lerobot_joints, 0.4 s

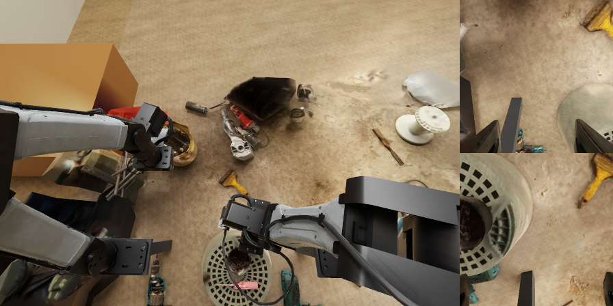R joints 73 112 35 -5 0 -5, 79 -55 386, 4 13 -99, 98 -21 1, 97. L joints -18 106 44 -27 -1 -18, 255 225 434, 3 0 -100, 0 -100 0, 55. Camera 55 -1 1045, 37 2 -93, 1 -100 -1
{"right_j1.pos": 72.7, "right_j2.pos": 112.3, "right_j3.pos": 35.3, "right_j4.pos": -5.2, "right_j5.pos": 0.1, "right_j6.pos": -5.5, "right_grip.pos": 99, "left_j1.pos": -18.5, "left_j2.pos": 105.8, "left_j3.pos": 44.3, "left_j4.pos": -27.0, "left_j5.pos": -0.7, "left_j6.pos": -18.4, "left_grip.pos": 56}

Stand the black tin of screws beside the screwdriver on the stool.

{"right_j1.pos": 72.3, "right_j2.pos": 110.6, "right_j3.pos": 34.4, "right_j4.pos": -9.5, "right_j5.pos": -0.8, "right_j6.pos": -7.8, "right_grip.pos": 100, "left_j1.pos": -18.5, "left_j2.pos": 105.8, "left_j3.pos": 44.3, "left_j4.pos": -27.0, "left_j5.pos": -0.7, "left_j6.pos": -18.4, "left_grip.pos": 56}
